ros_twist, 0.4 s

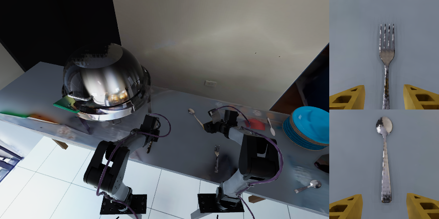R 410 -235 75, 67 31 -67, 41 -91 -1, 40. L 353 108 60, 56 -16 -81, -27 -96 -1, 36. Camera -115 68 850, 63 -3 -77, -2 -100 3

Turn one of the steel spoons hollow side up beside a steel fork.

right_twist: {linear: {x: 0.105, y: 0.038, z: -0.089}, angular: {x: 0.00, y: 0.00, z: 0.03}}
right_gripper: {position: 0.041}
left_twist: {linear: {x: -0.001, y: 0.002, z: 0.001}, angular: {x: 0.01, y: 0.01, z: 0.00}}
left_gripper: {position: 0.036}
